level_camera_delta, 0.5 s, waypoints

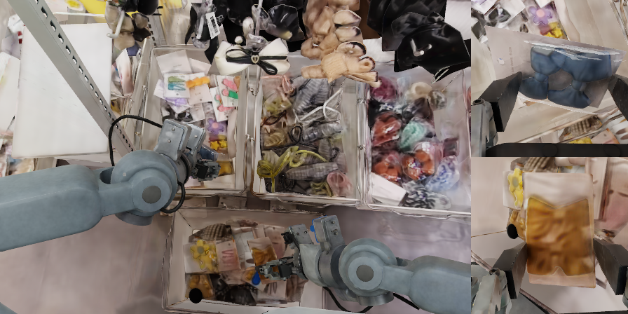R 75 996 100, -50 86 9, 84 45 30, 60. L -77 867 309, 19 88 44, 93 -1 -37, 74. Camera 1082, 0 94 34, 100 0 0

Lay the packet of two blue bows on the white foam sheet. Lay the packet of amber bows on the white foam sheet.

R493431532533454501459 L400456416526515482461
